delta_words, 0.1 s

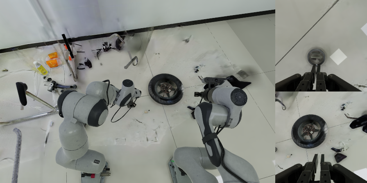R 398 860 457, -1 87 49, 100 3 -3, 10. L -45 1230 536, 1 100 -3, 86 -2 -51, 6. Camera 1256, 2 88 48, 100 -2 0

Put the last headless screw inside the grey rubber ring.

R close 1 L down 4 away 4 tipaway 2 cw 2 close 5
